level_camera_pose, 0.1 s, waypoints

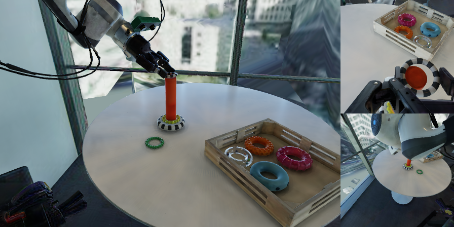R -8 251 753, 74 53 -42, -44 -11 -89, 59. Camera 458, 0 48 88, 100 0 0
R498563438574553458456489411059

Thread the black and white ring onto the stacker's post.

R499566439575551457456488411020
